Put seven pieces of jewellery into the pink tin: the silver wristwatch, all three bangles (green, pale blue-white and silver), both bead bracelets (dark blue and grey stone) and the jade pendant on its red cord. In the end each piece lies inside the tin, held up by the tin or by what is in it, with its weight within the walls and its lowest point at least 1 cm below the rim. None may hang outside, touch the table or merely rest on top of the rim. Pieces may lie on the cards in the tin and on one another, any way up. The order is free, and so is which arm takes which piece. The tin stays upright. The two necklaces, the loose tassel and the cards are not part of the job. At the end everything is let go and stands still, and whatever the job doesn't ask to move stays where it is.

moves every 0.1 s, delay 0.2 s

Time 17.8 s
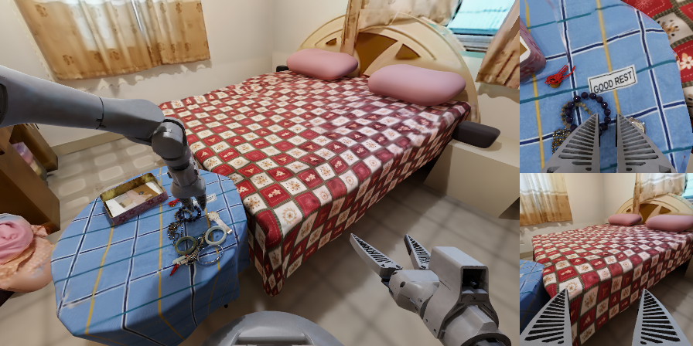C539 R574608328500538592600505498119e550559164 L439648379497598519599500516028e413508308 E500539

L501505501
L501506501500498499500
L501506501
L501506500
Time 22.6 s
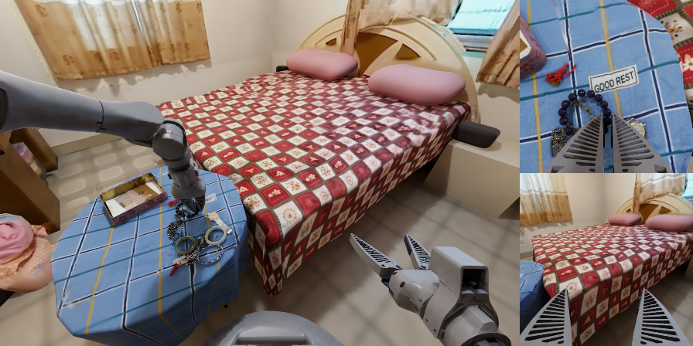C539 R574608328500538592600505498119e550559164 L439648378497598518598500518012e411508307 E500539

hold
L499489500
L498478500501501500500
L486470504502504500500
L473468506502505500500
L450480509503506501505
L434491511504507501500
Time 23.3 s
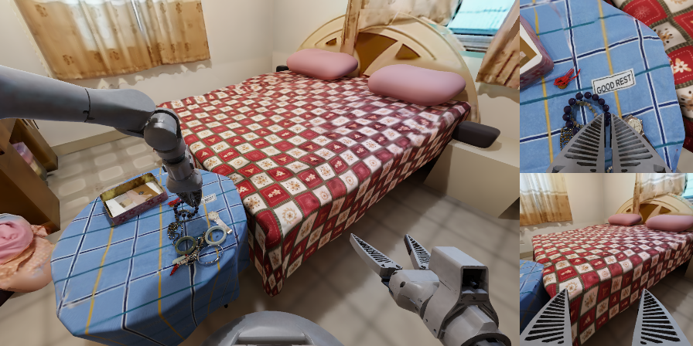C539 R574608328500538592600505498119e550559164 L435638379498598520599499514006e407505303 E500539

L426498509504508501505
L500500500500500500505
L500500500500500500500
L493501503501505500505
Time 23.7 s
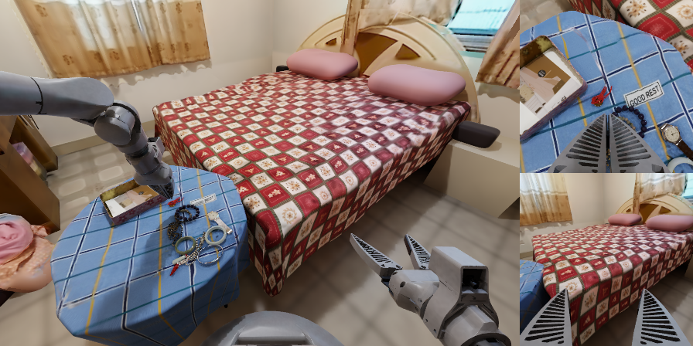C539 R574608328499538592600505498119e550559164 L416636382498597524600500508000e401504298 E500539

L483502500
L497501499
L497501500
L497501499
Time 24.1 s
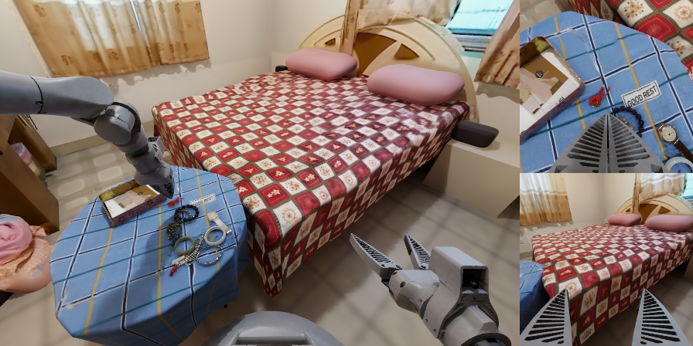C539 R574608328500538592600505498119e550559164 L416635383500597525600499504000e401504298 E500539

L504503497499500501525
L512505494498500501525
L527509489494501500516
L536512485490502500500
L539513485489503500500
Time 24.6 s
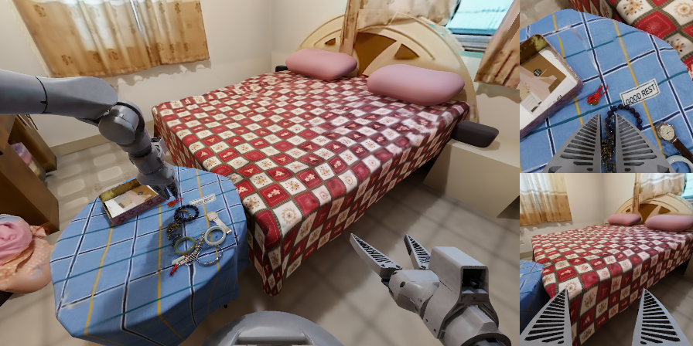C539 R574608328500538592600505498119e550559164 L420637381500598521600500504023e405504300 E500539

L538514485490503500500
L527513489493502501500
L517512493496501501500
L509507496
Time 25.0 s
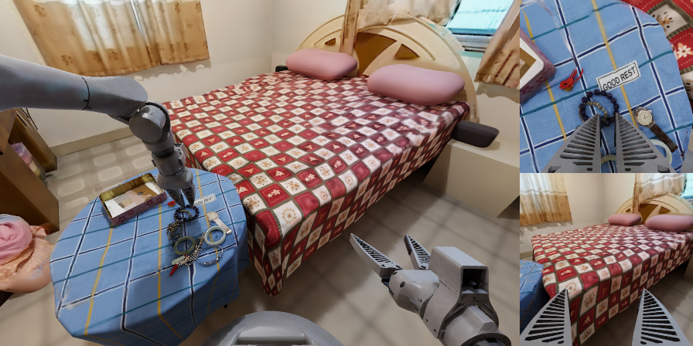C539 R574608328500538592600505498119e550559164 L434641376500600509600500501023e414505307 E500539

L504503498
hold
hold
hold
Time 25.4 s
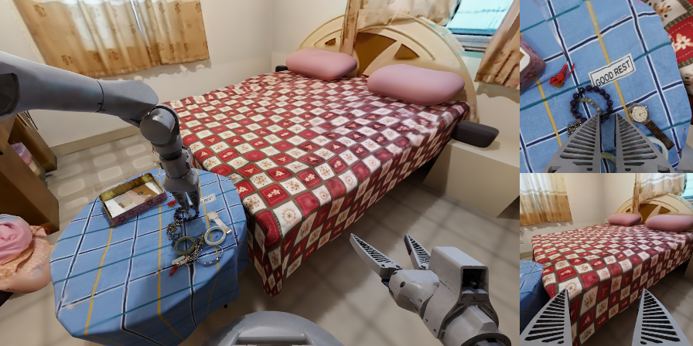C539 R574608328500538592600505498119e550559164 L436643375500600507600500500023e417507310 E500539

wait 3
L500505503500501500500
L501510506
L500513506499502500500
L500513506499503500500
L499510503
L499507501
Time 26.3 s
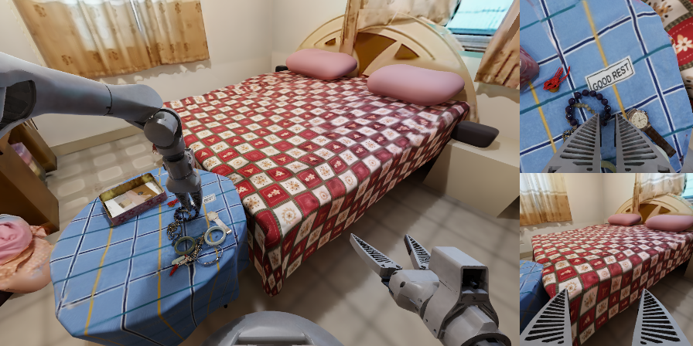C539 R574608328500538592600505498119e550559164 L437647378500600507600500499023e420510312 E500539

L499503501
hold
hold
hold
